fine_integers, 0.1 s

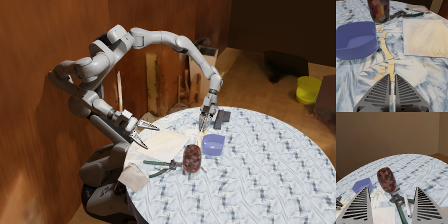R 335 -264 189, 92 -1 -38, -13 -95 -29, 119. L 516 117 18, -8 -65 -76, -99 11 1, 12. Camera 855 -1468 1255, -28 78 -56, 94 34 0
33454,-26363,18947,-24422,4143,-16414,11857,51650,11653,1773,16936,-18854,6262,1162

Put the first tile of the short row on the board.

33454,-26363,18947,-24422,4143,-16414,11857,51714,11809,1970,16935,-18853,6263,656
